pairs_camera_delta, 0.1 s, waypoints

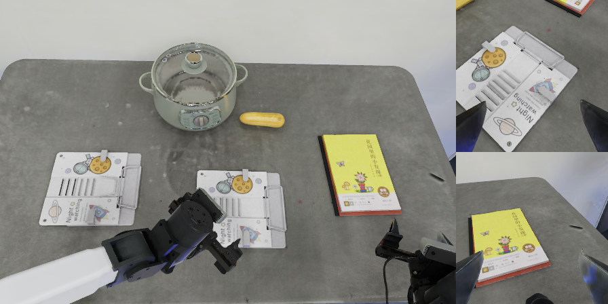R 386 160 705, 25 -59 77, 96 27 -10, 88. L -13 150 704, 49 -3 87, 66 66 -35, 87. Camera 847, 5 -52 -85

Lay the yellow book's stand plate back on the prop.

done
